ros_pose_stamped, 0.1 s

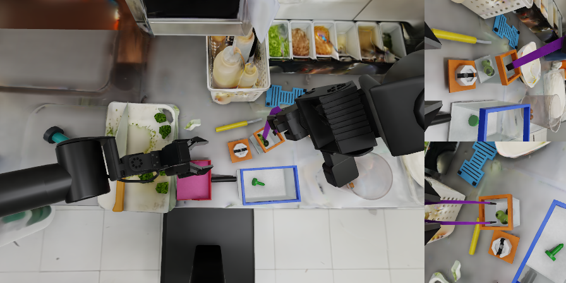R 418 -168 228, 26 14 -96, -49 87 -1, 26. L 337 5 111, 17 -80 -58, -98 -20 0, 62. Camera 293 -6 707, 14 -1 -99, 0 -100 1
right_pose: {position: {x: 0.4183, y: -0.1678, z: 0.2283}, orientation: {x: -0.251, y: 0.956, z: 0.035, w: 0.146}}
right_gripper: {position: 0.0255}
left_pose: {position: {x: 0.3373, y: 0.0050, z: 0.1109}, orientation: {x: 0.690, y: -0.562, z: 0.355, w: 0.287}}
left_gripper: {position: 0.0617}

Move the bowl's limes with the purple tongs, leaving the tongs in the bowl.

right_pose: {position: {x: 0.4201, y: -0.1680, z: 0.2340}, orientation: {x: -0.253, y: 0.956, z: 0.034, w: 0.148}}
right_gripper: {position: 0.0214}
left_pose: {position: {x: 0.3390, y: -0.0058, z: 0.1038}, orientation: {x: 0.693, y: -0.562, z: 0.350, w: 0.287}}
left_gripper: {position: 0.0629}
